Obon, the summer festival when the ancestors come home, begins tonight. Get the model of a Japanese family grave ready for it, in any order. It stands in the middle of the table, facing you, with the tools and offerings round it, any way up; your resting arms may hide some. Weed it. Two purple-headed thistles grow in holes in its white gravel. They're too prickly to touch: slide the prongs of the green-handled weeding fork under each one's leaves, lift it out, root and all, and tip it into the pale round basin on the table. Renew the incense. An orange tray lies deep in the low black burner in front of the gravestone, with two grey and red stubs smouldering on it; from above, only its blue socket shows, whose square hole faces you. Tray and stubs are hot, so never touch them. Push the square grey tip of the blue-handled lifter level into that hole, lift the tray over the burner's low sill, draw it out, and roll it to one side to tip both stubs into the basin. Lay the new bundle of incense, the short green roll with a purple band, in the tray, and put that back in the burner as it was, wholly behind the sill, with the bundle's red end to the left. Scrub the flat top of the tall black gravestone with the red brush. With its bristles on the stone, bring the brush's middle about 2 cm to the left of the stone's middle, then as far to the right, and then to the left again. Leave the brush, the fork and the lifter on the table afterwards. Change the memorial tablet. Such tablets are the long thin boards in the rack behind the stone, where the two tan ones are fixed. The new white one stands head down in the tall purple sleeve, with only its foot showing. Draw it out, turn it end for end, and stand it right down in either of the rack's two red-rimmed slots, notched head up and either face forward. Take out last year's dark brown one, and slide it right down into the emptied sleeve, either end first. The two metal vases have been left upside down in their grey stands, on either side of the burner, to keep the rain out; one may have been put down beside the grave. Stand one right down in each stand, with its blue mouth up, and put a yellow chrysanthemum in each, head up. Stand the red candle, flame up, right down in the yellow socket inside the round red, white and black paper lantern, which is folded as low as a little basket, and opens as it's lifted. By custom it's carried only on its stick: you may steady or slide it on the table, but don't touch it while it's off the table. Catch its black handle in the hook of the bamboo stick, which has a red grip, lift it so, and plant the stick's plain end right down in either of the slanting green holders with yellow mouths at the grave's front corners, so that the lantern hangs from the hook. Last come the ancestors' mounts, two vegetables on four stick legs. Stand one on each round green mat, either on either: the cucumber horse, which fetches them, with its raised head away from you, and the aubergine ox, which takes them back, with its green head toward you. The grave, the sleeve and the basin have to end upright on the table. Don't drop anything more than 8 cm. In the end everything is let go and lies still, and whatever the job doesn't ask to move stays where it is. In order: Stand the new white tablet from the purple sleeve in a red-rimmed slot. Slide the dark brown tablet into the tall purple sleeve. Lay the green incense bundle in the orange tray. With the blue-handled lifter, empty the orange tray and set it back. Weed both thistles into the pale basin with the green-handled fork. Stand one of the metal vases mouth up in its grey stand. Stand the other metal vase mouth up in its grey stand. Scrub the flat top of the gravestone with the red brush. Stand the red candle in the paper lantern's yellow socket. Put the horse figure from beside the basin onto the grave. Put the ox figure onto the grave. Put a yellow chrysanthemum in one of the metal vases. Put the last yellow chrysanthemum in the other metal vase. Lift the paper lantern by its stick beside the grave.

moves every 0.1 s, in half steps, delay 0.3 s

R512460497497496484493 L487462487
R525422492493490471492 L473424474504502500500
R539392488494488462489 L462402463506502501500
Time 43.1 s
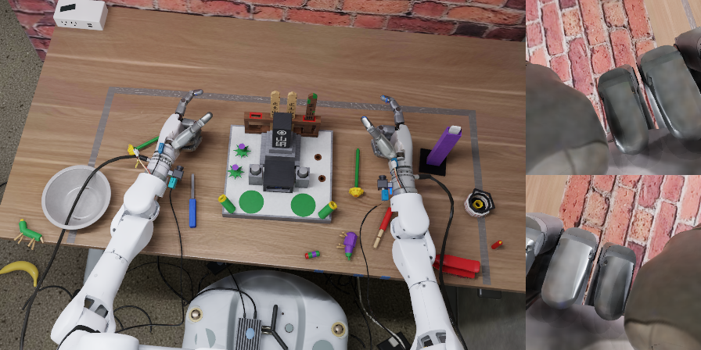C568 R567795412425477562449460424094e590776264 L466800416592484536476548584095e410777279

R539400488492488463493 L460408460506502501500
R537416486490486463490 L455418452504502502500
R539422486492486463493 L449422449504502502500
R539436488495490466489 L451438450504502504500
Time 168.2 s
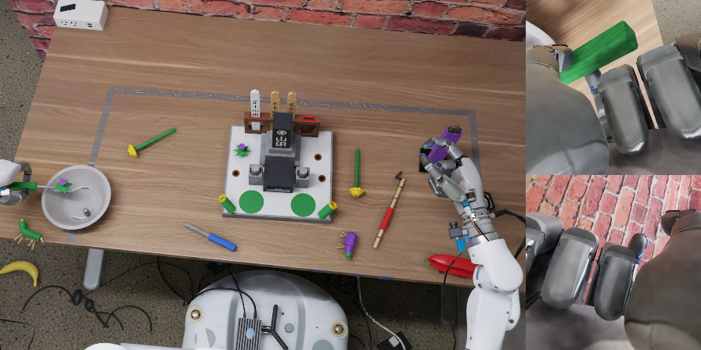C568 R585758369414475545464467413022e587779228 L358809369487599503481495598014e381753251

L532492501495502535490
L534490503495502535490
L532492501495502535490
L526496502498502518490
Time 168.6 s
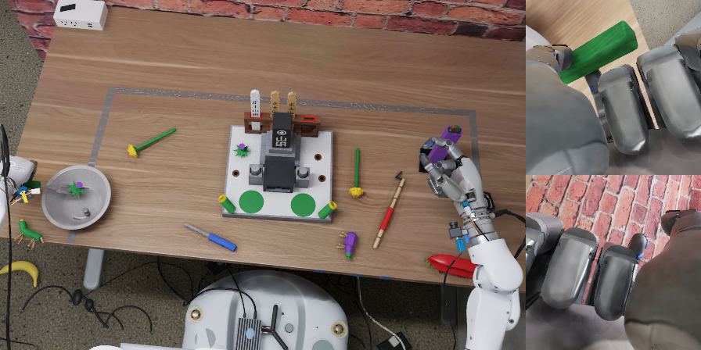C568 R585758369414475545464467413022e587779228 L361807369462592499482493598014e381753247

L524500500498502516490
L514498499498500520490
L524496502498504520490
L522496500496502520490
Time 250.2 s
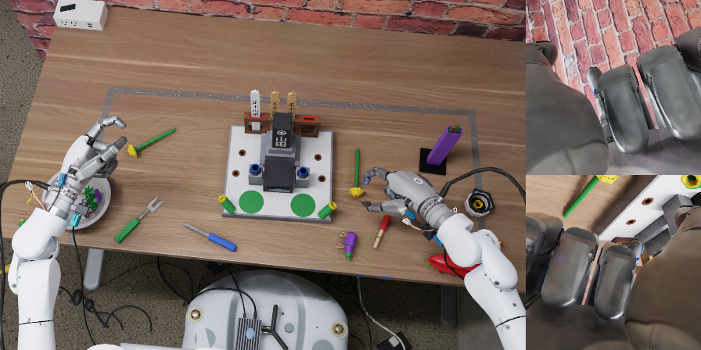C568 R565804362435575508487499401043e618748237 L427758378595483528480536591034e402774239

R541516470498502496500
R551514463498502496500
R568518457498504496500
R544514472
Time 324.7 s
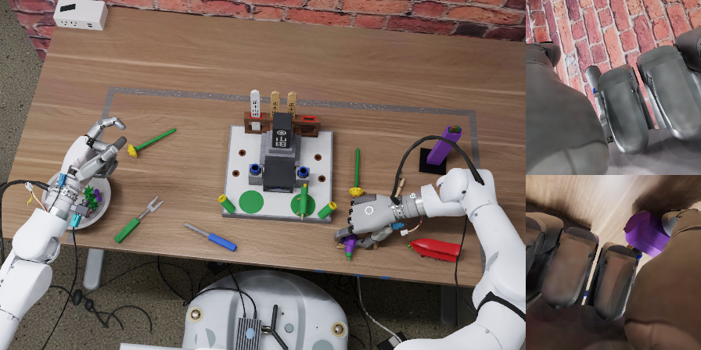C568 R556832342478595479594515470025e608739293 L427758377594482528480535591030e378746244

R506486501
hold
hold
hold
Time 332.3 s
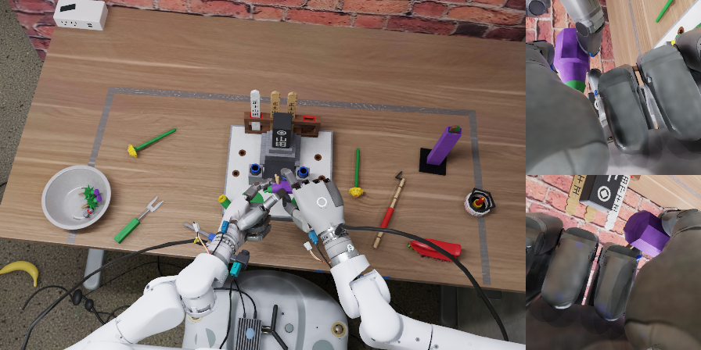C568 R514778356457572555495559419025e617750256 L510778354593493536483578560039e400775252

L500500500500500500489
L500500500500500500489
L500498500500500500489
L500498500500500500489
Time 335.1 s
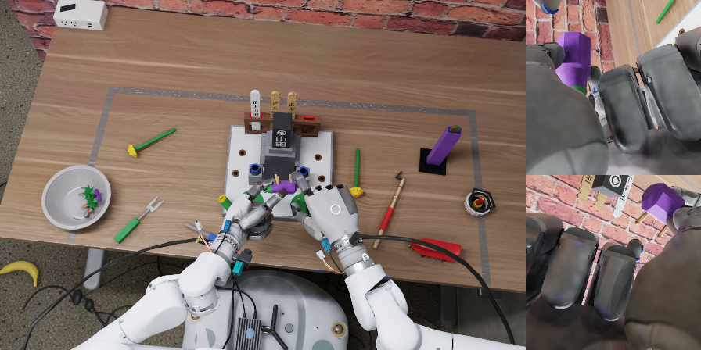C568 R520769350457571556493559420040e622740252 L510778354593492536484579559026e401775250

R510492497496520524500 L458476506485492473500
R516490498495522533500 L445470509483488467500
R520484504495522533500 L443472509483488467500
R534474515499522530500 L447474509483488467500
R538466519501522532500e489526471 L449476509481488470500
R549462526503522530500e488524457 L453478509481488470500
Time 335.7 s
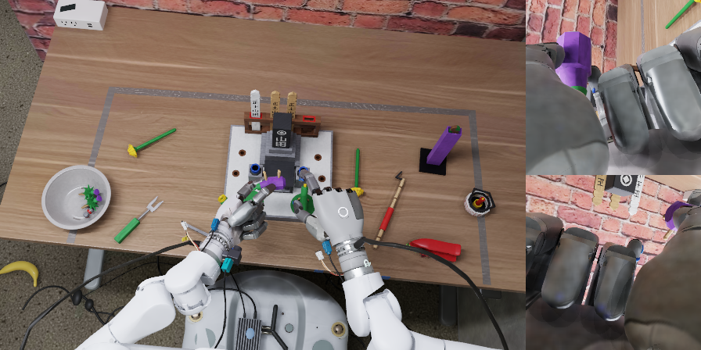C568 R523767351453565560472554420040e620745250 L502773356588478543497587549026e400774245

R555468527501522532500 L453478509483486469500e514500458
R561474530501520532500 L457484508481486468500e520504460
R563472532503520534500 L461486508481486468500
R567480534505518534500 L463488510481486470500
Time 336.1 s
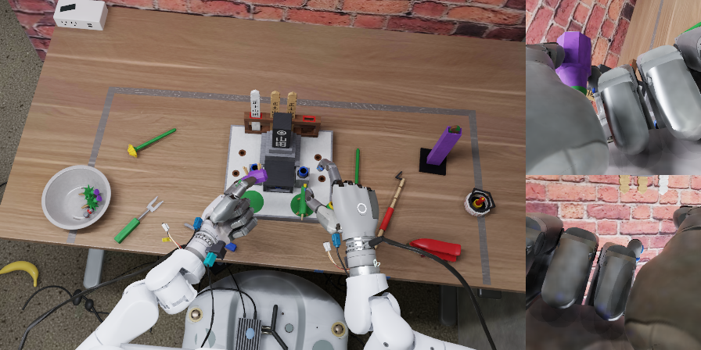C568 R533760356448552568447543427040e618750244 L493769357576465555516592536026e401772237

R567486532505518536500 L467490509479486470500
R571496529503514536500e466538439 L469494509479486470500
R569498528503512536500e464538439 L471494507479486470500
R571510525503508536500 L474500506477486472500
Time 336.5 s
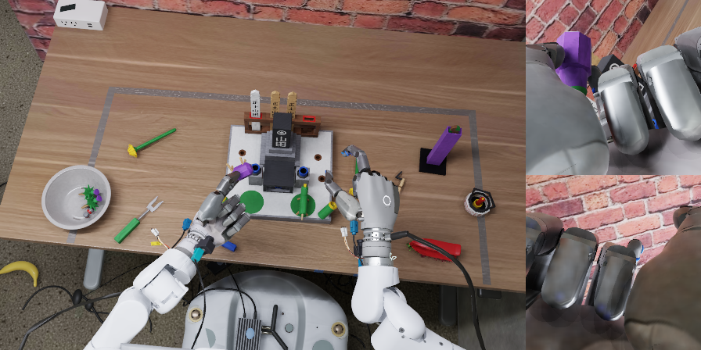C568 R543755361446538575432532434040e614754236 L487767359564460566531591526026e404773232

R567514524506504538500 L477500508477486472500
R568518520503500536500 L481502508479486472500
R566522516503496536500 L483504510479486472500e516508500
R565520510503490534500 L489510507477486470500e511508505
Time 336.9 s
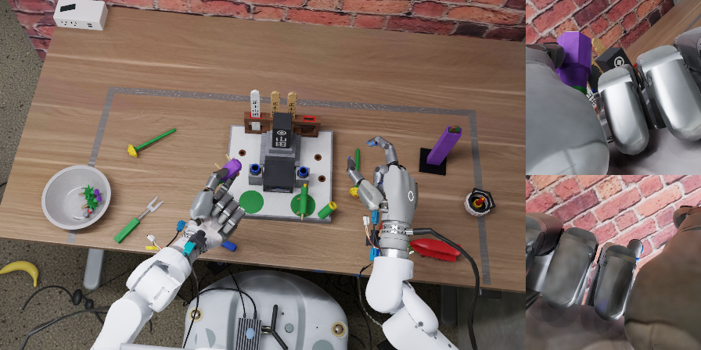C568 R555754366441520578423515438040e609759226 L482768360548460578548587515026e409775229

R563524508501488534500 L494512505477488472500
R561520506499484530500 L498516504475488472500
R557518505499480530500 L499518506475488470500
R558510503499480528500 L503520508477488470500e506508520
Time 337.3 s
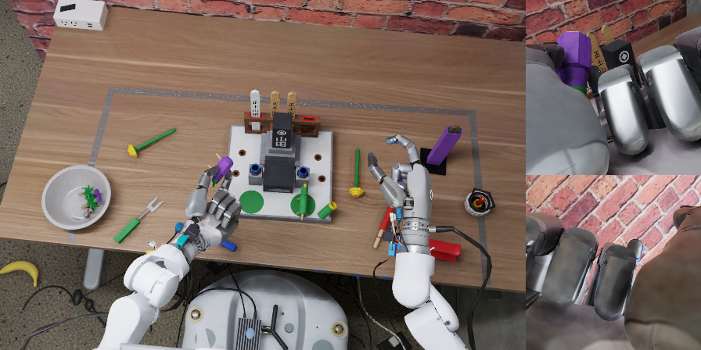C568 R565758369432502573427497432040e606761220 L478770362533466588563577507026e413778229

R556508501496480526500 L503524508475488472500e492506527
R554498501496478524500 L507530505475490474500
R554494501494476523500 L511532505475492474500
R554490501494474521500 L513540505473490472500e508510525
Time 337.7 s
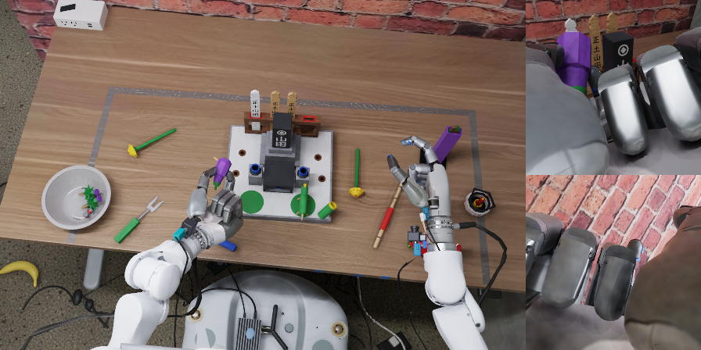C568 R574760369422487561442481421040e606760220 L478776363518478596577564500026e418780231

R552486501494474521500 L515542507473490472500e499508530
R536490503497486512500 L519546506473492474500
R518496504 L519550506473492474500
L523556506471492475500e512510523
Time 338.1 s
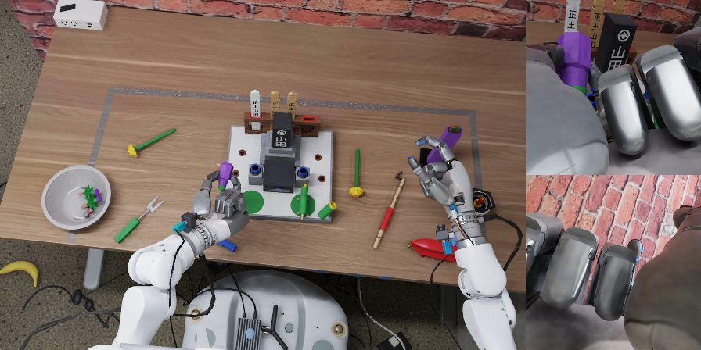C568 R583759368414475545463468413040e608759222 L480783364509494599588547495026e420782235

L525560506471492475500e503506528
L525562506474494476500
L529566505473494474500
L517544506482496484500e500502516
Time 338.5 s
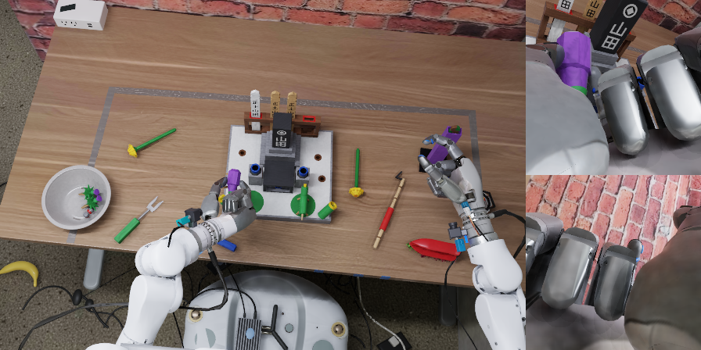C568 R585758368414474545464467412040e610758224 L484795365504513599595529492026e424784239

L513538505487496487500e488500517
L511540505487498489500
L514544501485498489500
L511532505489498491500
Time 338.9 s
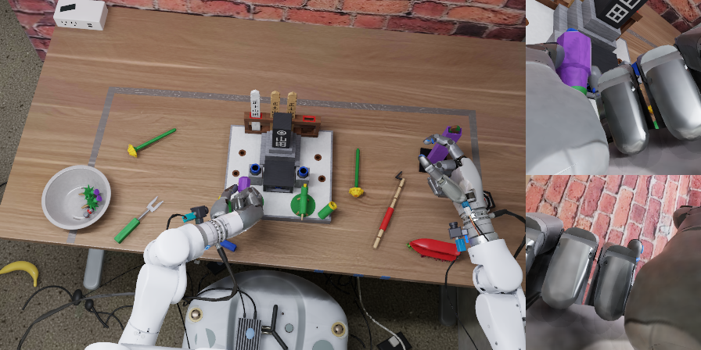C568 R585758369414474545464467412040e610758224 L489806365505527596599514492026e426786243

L508524503493498493500
L506520503495498494500
L504518502
L502516502498498496500
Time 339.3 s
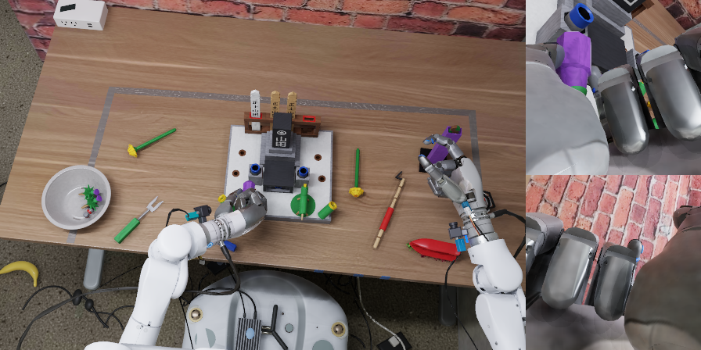C568 R585758369414474545464467412040e610758224 L492812365505534594599507492026e427786244

L504514502
L502514502498500496500
L504514500
L502510500498500498500
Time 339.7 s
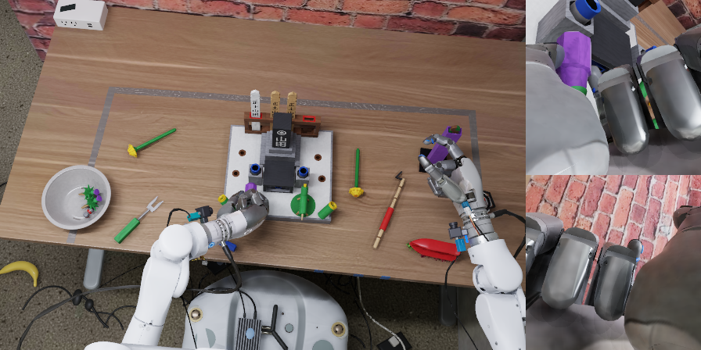C568 R585758369414474545464467412040e610758224 L492815365506535593600505492026e428786244

L500504500
hold
hold
hold
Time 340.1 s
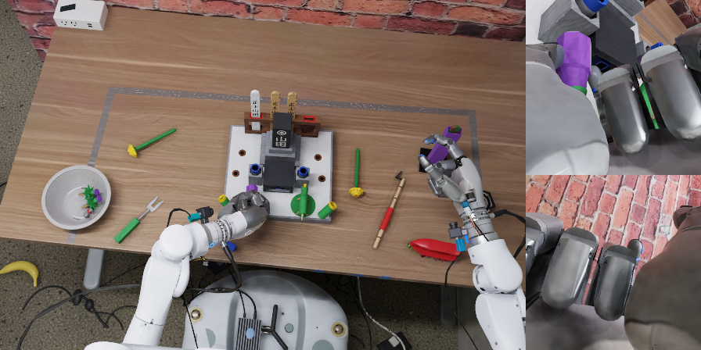C568 R585758369414474545464467412040e610758224 L493817365506536593600504492026e429786243

L500508500
L500516500
L498516500
L498516500
L498514500e513500491
L498512498e515500491
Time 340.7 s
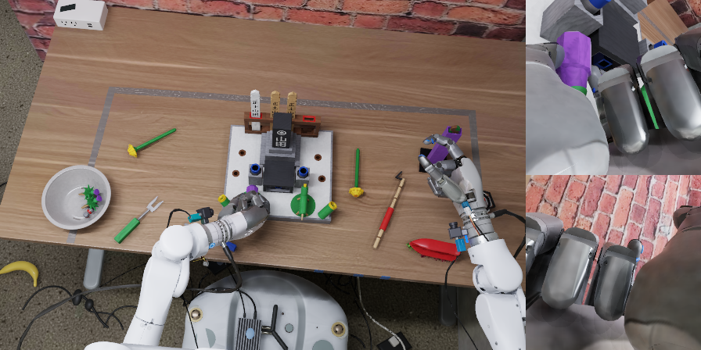C568 R585758369414474545464467412041e610758224 L493819365506536593600504492026e429786243

L500512498
L500512500
L500508500
hold
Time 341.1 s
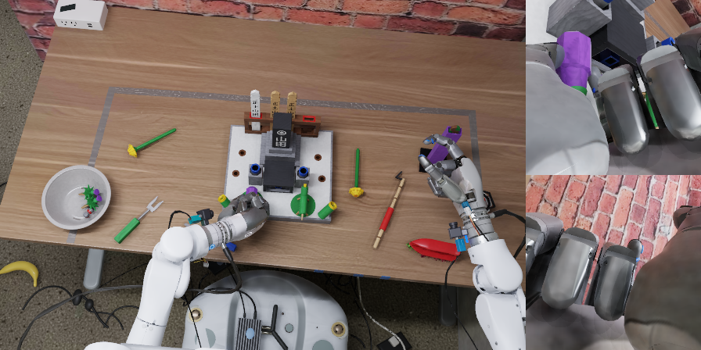C568 R585758369414474545464467412041e610758224 L492821365506536593600504492026e431786242

hold
hold
L500500500500498500518
L500500500500498500518
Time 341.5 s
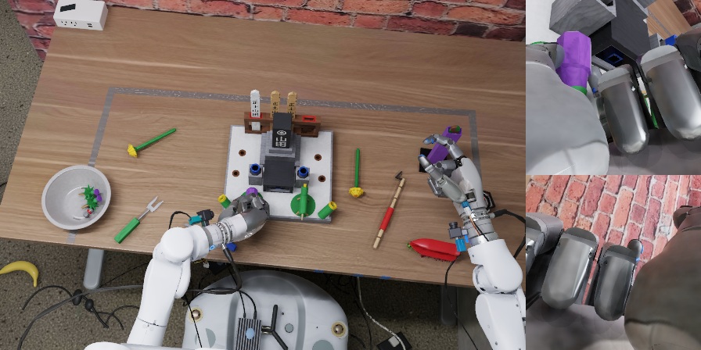C568 R585758369414474545464467412041e610758224 L492822365506536593600504492026e431786242

L500500498500500500510
hold
hold
hold
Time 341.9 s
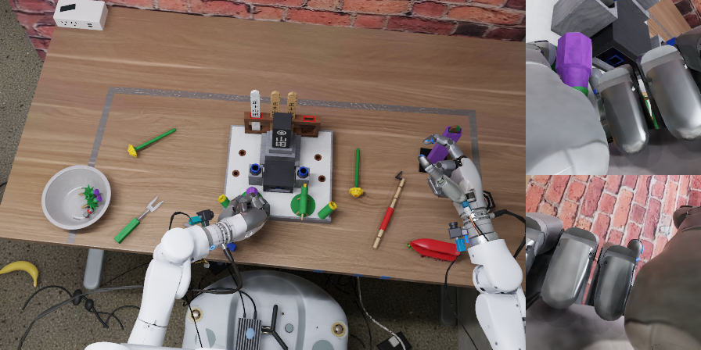C568 R585758369414474545464467412041e610758224 L492822365505536593600504493038e431786241

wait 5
L499494492
L498488484
L498482474
L497478466
L496472460
L498470456
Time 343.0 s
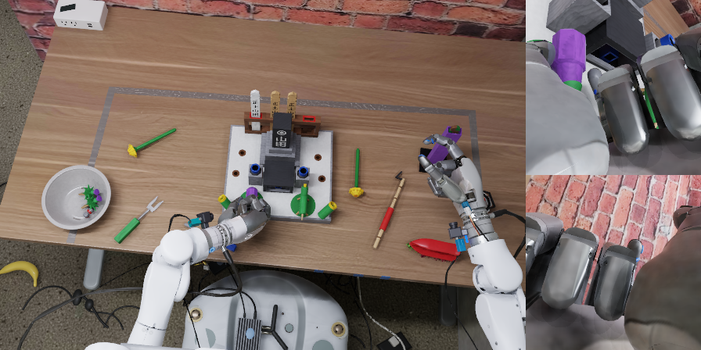C568 R585758369414474545464467412041e610758224 L492820363506536593600504492038e431786239

R496494502504500484500 L490458475509502511500
R492486503509500469500 L483450494520506522500
R494480505511502463500 L480442504525508528500
R492480503513500463500 L482442504525508528500e426484523
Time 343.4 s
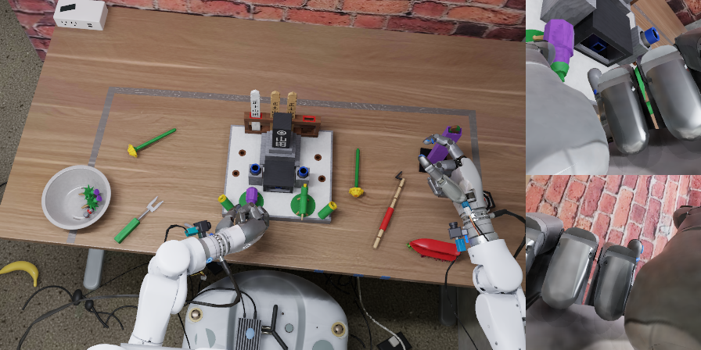C568 R584758369412480544462472412041e611757224 L490812356505532595599510492038e426784234

R490482503513498463500 L480444506527508528500e420480530
R490484505515498462500 L479446508527508530500
R492486505515500464496 L477448508527508530500
R494486505515498464500 L477448510527508528500
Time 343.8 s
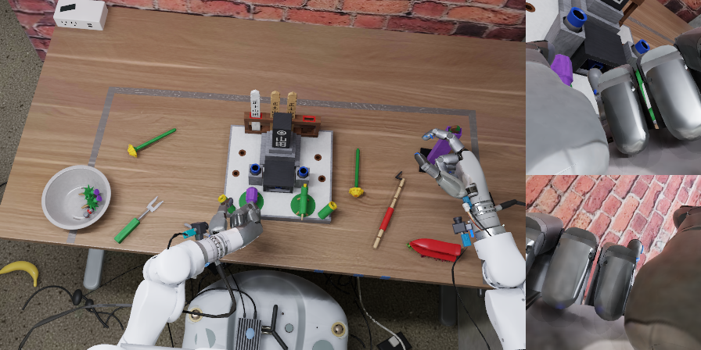C568 R583755369410498543457488410041e613754226 L486802357505518598595528490038e417781236

R492488505517498464500 L475452510525508528500e435468530
R493488507519496464500 L473454511525508528500e433462532
R493492507519496466500 L469454511527508530500
R493492507519496466500 L469456511527508530500
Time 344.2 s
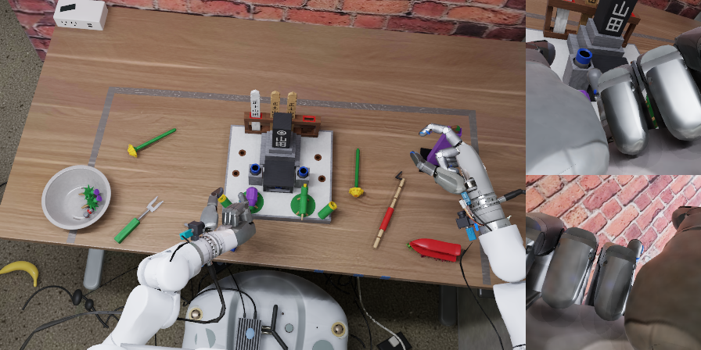C568 R581753370411517543458509410039e615751228 L481793359508501600587548492038e405776240

R491496507517494466500 L467460511525508530500
R491498507519494466500 L465462511525508530500
R491500509519494466500 L463462514527508530500
R489502507519492468500 L463464514527506530500
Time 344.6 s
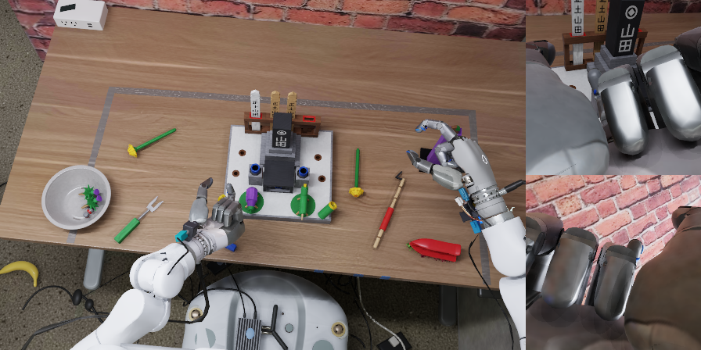C568 R579752371417535543468533411039e617749232 L474783362516484597573568499038e393767244

R489502507519490468495 L461468512527506530500
R491504509519490468495 L461472512525508528500
R491506509519490466500 L457476512525506530500
R491508509521490468500 L455474514525506530500
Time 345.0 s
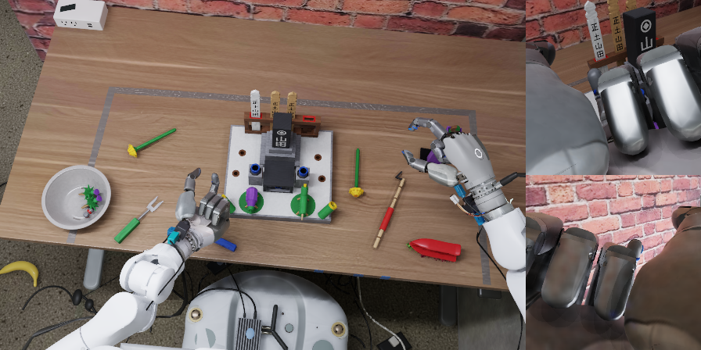C568 R576753372423547543481548414036e618748236 L468776364525471593560579509038e386759244

R491510509521490468500 L459478514525506530500
R491514509519488468500 L457478514525506532500
R489514509517488468500 L457482514525506530500
R489516509517488468500 L457482514525506530500
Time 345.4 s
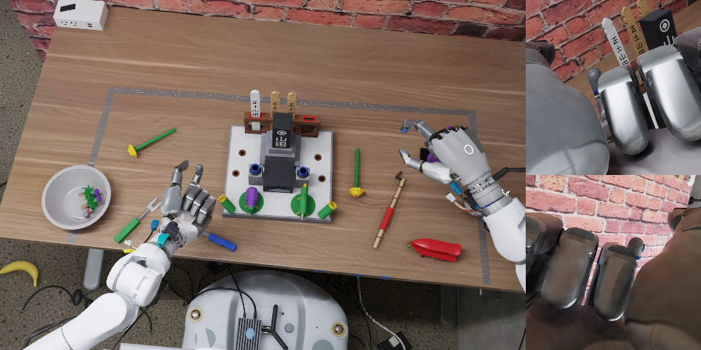C568 R574756373433558545501562421033e619746242 L461770366536461585544587521038e380749243

R489518509519486468496 L455484514525506530500
R489522509519484468500 L457484514525506530500
R489524509517484470500 L455486514525506530500
R487526509517484470500e495506533 L457488514525506530500
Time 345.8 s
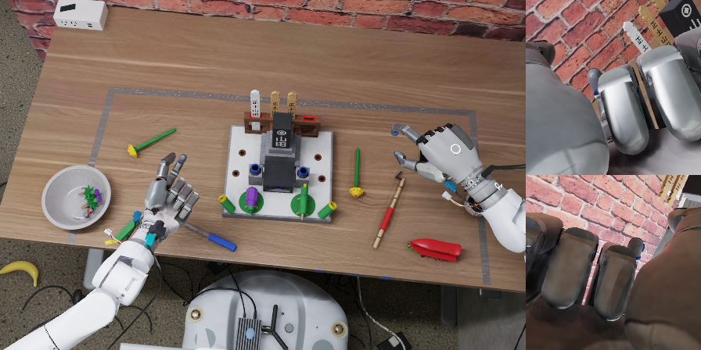C568 R572761374443568547524568431031e620745248 L454765369549455575527589536038e376741241

R487530509517486468500e495508531 L457490514525506530500
R487532509515484468500 L459490514525506530500e499494490
R483536508515482468500 L459490514523506530500e499496492
R485538507515482468500 L457490514525504528500
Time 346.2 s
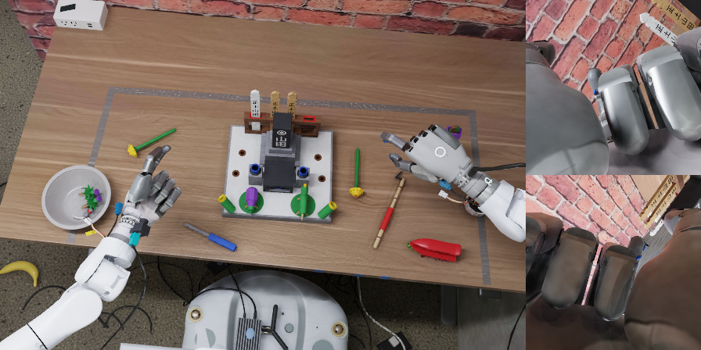C568 R570769376455574549547567442029e620745254 L447762371562454563512585551038e375737240

R483544508513484469500 L457490514525506528500
R480548506513484469500 L459494514525506528500
R480554506513482469500 L461492514527506530500
R480558506511482467500 L463492514527506530500
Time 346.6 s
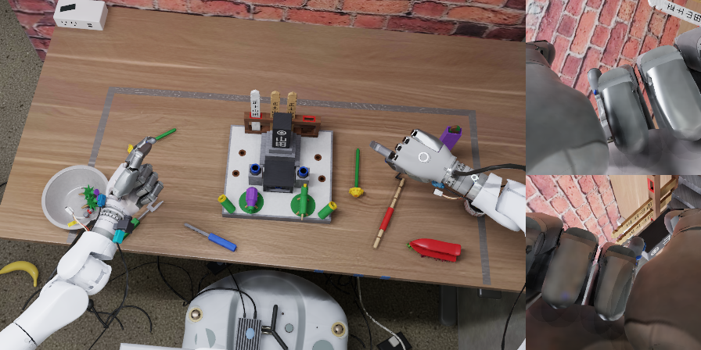C568 R568780377469580552570556456029e619745259 L439760373576459550497575566038e375736240

R480560506509482467496 L467496513525506528500
R480562506511482469500 L469496513525506528500
R484536503506488481500 L479498510516502517500
R482540502504490482500 L479498508515502515500e505514506
